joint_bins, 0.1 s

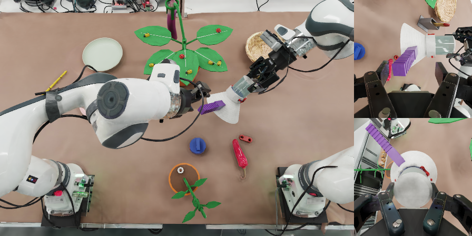R joints 32 -20 -16 -140 46 102 -79, 309 -234 342, -39 66 -64, 87 3 -49, 65. L joints -22 -26 -49 -132 -17 153 -93, 202 -46 430, 37 -51 -78, 40 -66 63, 66. Camera -84 17 1053, 35 1 -94, 0 -100 -1

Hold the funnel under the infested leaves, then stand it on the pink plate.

127 128 129 128 129 128 128 74 128 128 128 128 128 128 128 196
